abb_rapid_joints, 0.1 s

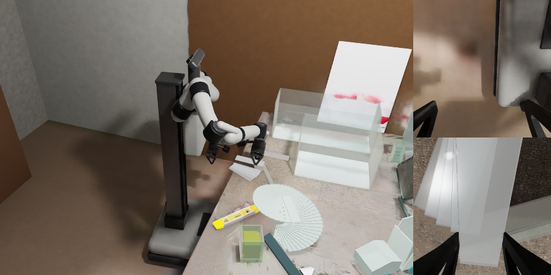R joints -57 53 -71 -116 -35 -31 -77, 376 -103 60, -4 -8 -100, 5 100 -8, 44. L joints 59 60 6 -117 48 40 14, 74 304 -278, 1 0 -100, 0 -100 0, 89. Torso joints 585. Base. Camera 434 -1646 1249, -17 81 -56, 98 20 0
T_ROB_R: MoveAbsJ [-57.3,52.7,-71.2,-115.6,-35.3,-30.8,-76.9], vmax, fine, tool0;
T_ROB_R: g_MoveTo 44.4;
T_ROB_L: MoveAbsJ [59.4,59.6,5.9,-117.4,47.6,40.4,14.0], vmax, fine, tool0;
T_ROB_L: g_MoveTo 88.9;
Set_torso [584.9];
Set_base [0.0,0.0,0.0];

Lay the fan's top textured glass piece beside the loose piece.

T_ROB_R: MoveAbsJ [-57.2,47.1,-69.7,-112.2,-34.9,-29.9,-78.7], vmax, fine, tool0;
T_ROB_R: g_MoveTo 0.0;
T_ROB_L: g_MoveTo 89.6;
